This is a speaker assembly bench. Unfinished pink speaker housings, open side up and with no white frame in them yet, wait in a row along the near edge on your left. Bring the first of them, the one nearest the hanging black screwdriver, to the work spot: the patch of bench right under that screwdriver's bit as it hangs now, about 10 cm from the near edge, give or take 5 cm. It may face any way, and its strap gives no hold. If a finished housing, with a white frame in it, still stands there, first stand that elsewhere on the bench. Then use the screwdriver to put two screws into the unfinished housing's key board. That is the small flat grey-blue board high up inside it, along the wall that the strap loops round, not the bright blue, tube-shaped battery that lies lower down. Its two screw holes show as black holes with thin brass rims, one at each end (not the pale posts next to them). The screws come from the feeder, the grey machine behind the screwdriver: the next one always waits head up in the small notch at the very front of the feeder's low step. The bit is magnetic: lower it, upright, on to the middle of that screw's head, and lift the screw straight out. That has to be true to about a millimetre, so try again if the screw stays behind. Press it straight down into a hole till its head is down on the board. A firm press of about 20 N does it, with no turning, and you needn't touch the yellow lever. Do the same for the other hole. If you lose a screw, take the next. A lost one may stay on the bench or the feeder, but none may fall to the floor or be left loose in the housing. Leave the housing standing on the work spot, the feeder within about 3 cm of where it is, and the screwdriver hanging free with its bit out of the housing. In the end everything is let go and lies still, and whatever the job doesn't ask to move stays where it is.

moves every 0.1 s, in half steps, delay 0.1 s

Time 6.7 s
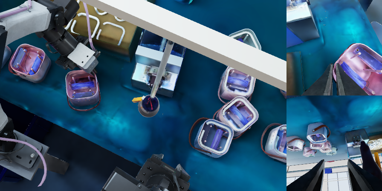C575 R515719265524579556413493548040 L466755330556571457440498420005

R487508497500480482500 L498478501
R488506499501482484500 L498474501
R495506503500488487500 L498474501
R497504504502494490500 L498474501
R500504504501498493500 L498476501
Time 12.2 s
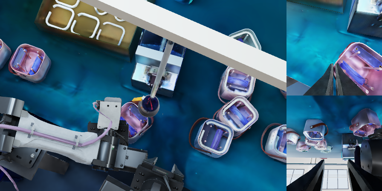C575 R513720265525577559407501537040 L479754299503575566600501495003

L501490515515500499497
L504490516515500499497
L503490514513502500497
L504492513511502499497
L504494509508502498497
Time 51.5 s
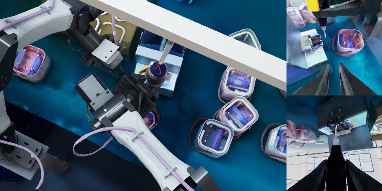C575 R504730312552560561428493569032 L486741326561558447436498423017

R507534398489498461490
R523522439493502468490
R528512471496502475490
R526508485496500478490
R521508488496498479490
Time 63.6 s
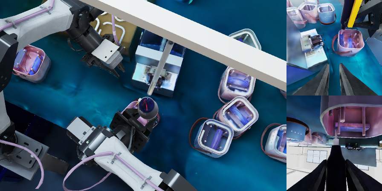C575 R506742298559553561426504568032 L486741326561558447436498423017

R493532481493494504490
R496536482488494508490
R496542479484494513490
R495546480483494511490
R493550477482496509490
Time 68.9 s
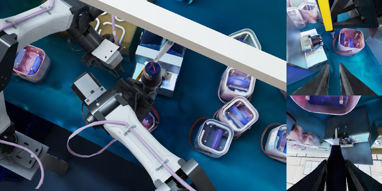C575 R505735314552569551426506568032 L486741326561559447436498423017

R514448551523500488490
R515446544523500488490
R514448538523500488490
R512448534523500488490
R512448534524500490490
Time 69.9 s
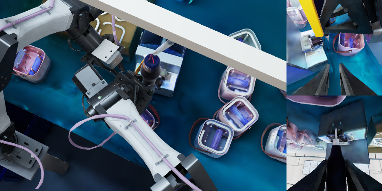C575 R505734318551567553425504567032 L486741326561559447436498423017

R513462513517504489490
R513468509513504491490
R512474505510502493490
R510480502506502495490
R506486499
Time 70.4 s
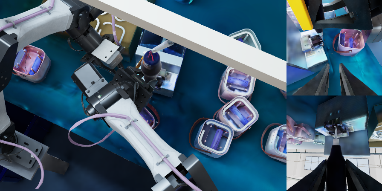C575 R506730320555562557426504567032 L486741326561559447436498423017

R504490498
R503494496
R500496496
hold
R500502496
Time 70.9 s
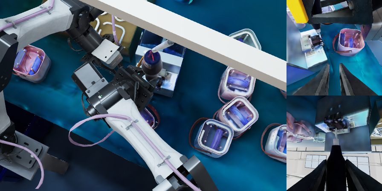C575 R507729320555560557426503568032 L486741326561559447436498423017

R499504498
R499504498
R499504498
R499504498
R499504498
R499504498
R499504498
R499504498
R499506498
R500506500
R500508500
R500508500501500502490
R500510500
R500510500
R500512500
R500512500
R502512499
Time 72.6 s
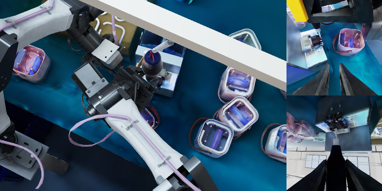C575 R507729320555560557427503568032 L486741326561559447436498423017

R502514499
R502514499
R502514499
R500512500
R500508500
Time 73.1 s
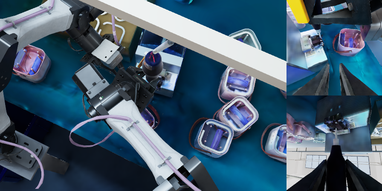C575 R507730320555560558427502568032 L486741326561559447436498423017

R500506500
R500506500
R500506500
R500506500
R500506500
R500506500
R500506500
R500506500
R500506500
R500506500
R500506500
R502506499
R502508499
R502506499
R500506500
R498504501
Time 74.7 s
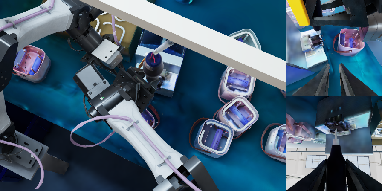C575 R507730320555560558427502568032 L486741326561559447436498423017

R500504500
R500504500
R500506500
R498504501
R500504500
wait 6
R500504500
R500504500
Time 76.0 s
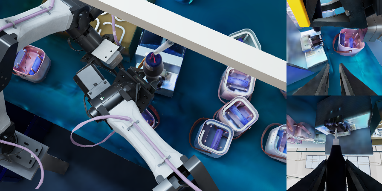C575 R507731320555560558427502568032 L486741326561559447436498423017

R500504500
R500504500
R500504500
R500504500500502500490
R499504498
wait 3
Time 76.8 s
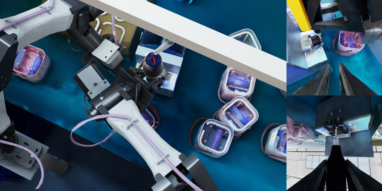C575 R507732321555561557427502568032 L486741326561559447436498423017

hold
hold
hold
hold
R498496501
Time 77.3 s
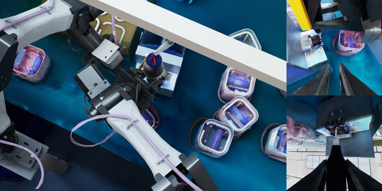C575 R507732320556561557427503569032 L486741326561559447436498423017

R499496503
R499496503
R499496503
R499496503
R499496503
R499498503
hold
hold
R496500502
hold
hold
R499500503
R499502503
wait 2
R501504502
R501504502
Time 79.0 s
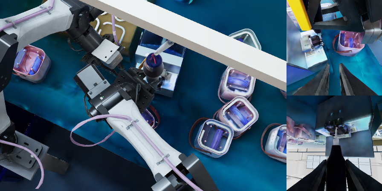C575 R507732320555561557427501569032 L486741326561559447436498423017

R500504500
R502504499
R502504499
R502504499
R501504497
R501504497
R504504498
R504504498
R503504496
R501504497
R503502496
R504502498
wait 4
R501502497
hold
hold
R503502496
hold
hold
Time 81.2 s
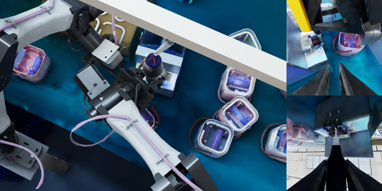C575 R507733321555560558427501569032 L486741326561559447436498423017

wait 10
R503502496
R503502496
R503502496
R503502496
hold
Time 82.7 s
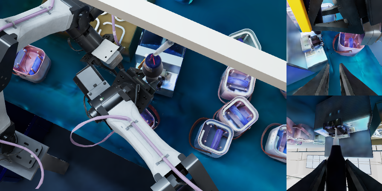C575 R507733321555560558427500569032 L486741326561559447436498423017

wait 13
R501502497
hold
hold
hold
hold
hold
hold
hold
hold
R501504497
R503506496
R503506496
R503506496
R503486496501498502490
R503468496504498504490
R503468496504498504490
R502470499
R488468517515498508490
R474462533525498514490
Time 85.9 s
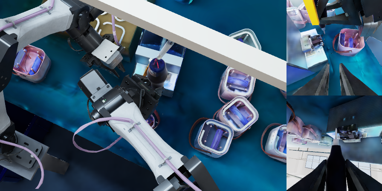C575 R511734315558563551428511568032 L486741326561559447436498423017

R470460539529498517490
R470458542529498517490
R470458542529498517490
R471460541529498517490
R472462538529500517490
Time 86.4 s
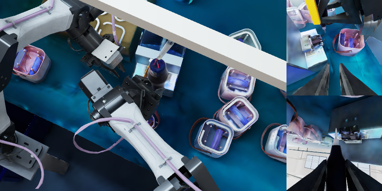C575 R510733315557563552427510567032 L486741326561559447436498423017

R475468535527500513490
R479476530521502512490
R486486521517502507490
R492492515511502504490
R497498508507502501490
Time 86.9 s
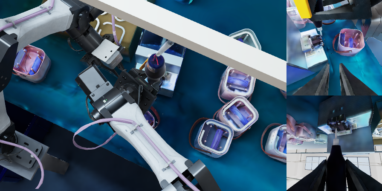C575 R507729319553561559426499568032 L486741326561559447436498423017

hold
hold
R502504499
R501506497
R501506497
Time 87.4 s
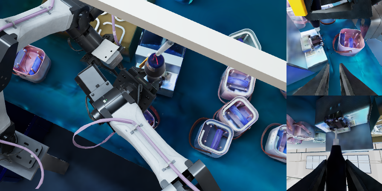C575 R508729320554560559427498568032 L486741326561559447436498423017

R501506497
R501506497
R501506497
R502506499
R502504499
R500506500
R499506498
R499508498
R499508498
R500510500
R500510500
R499512498
R499512498
R501514497
R502514499
R502516499
R501516497
R501516497
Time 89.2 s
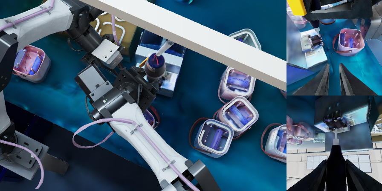C575 R507729320553560560427496569032 L486741326561559447436498423017

R503516496
R503516496
R503516496
R500516496
R500514496
R501512497
R501510497
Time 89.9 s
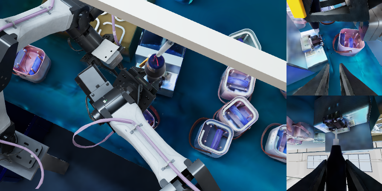C575 R508730320554559560428496569032 L486741326561559447436498423017

R499506498
R498504496
R499504498
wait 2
R498502496
R498504496
R498504496
R498504496
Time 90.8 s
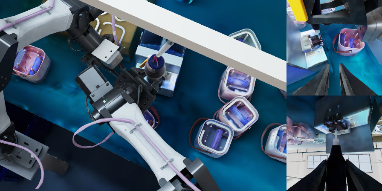C575 R508730320554559559428497569032 L486741326561559447436498423017

R498504496
R498504496
hold
hold
R497502499
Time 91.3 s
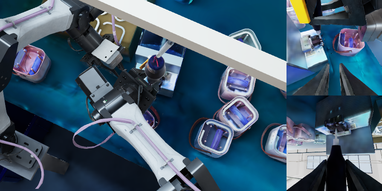C575 R508731320554560559427498569032 L486741326561559447436498423017

hold
hold
R498502501
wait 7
R500500500
R500502500
hold
hold
R501500502
R501500502501500502490
hold
R501502502
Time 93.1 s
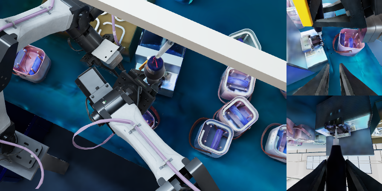C575 R507732320554560559427498568032 L486741326561559447436498423017

hold
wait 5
R500500500
hold
R502500499
R502500499
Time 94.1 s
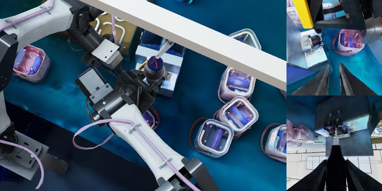C575 R507733320553560559427497568032 L486741326561559447436498423017

hold
R501502497
hold
hold
R502502499
R502502499
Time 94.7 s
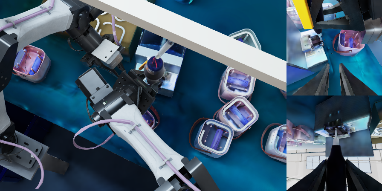C575 R507733320554560560427497568032 L486741326561559447436498423017

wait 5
R501502497
R501506497
R501506497
R501506497
R501486497504500503490
R501466497507500505490
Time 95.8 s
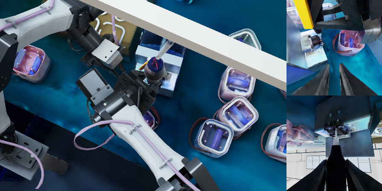C575 R507733320553559560427497568032 L486741326561559447436498423017

R501466497507500505490
R500468500507500505490
R501474502506502504490
R504476503507502501490
R504476503507502501490
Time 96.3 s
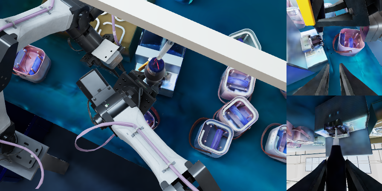C575 R507732319551561560426495567032 L486741326561559447436498423017

R504476503507502501490
R504476503506502499490
R504478503506502499490
R502484504506502499490
R501486506506502499490
R501488506506502499490
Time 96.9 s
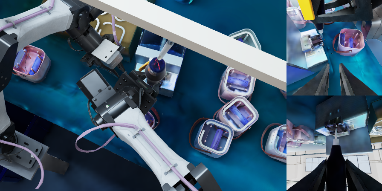C575 R507731319551561561426494567032 L486741326561559447436498423017

R501488506506502499490
R501490506506502499490
R501490506
R500494504
R497496504
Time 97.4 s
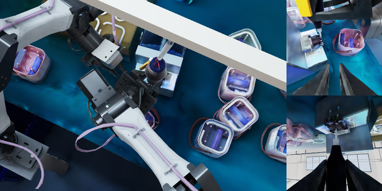C575 R508729319552560561427494568032 L486741326561559447436498423017

R496498502
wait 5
R500504500
R500504500
R500506500
R500506500
R500508500
R500508500
R500510500
R500510500
R502512499
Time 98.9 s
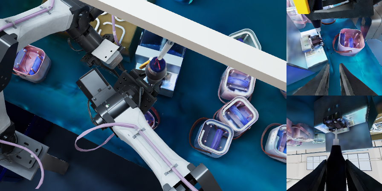C575 R507729319552559562427493568032 L486741326561559447436498423017

R501512497
R501514497
R501514497
R503514496
R503514496
R503514496
R503514496
